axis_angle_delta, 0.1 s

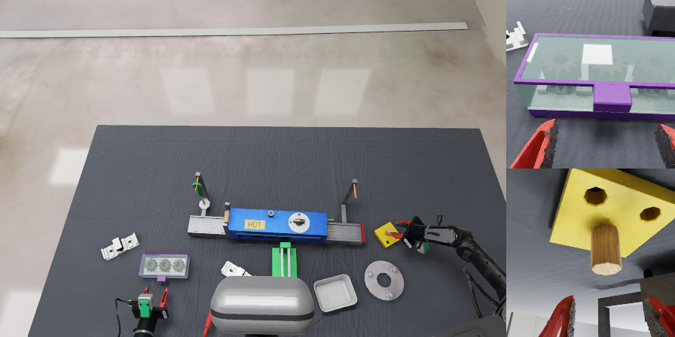R 446 -490 78, 37 44 -82, -77 64 -1, 42. L 239 353 71, 91 -3 -42, -3 -100 0, 57. Camera 62 -3 1261, 48 2 -88, -1 -100 -2

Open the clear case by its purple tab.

right position: 0.0 0.0 0.0; gripper: 4.2
left position: 0.5 -0.2 -0.2; rotation: 0.78 -0.40 -0.47 0.2; gripper: 5.2
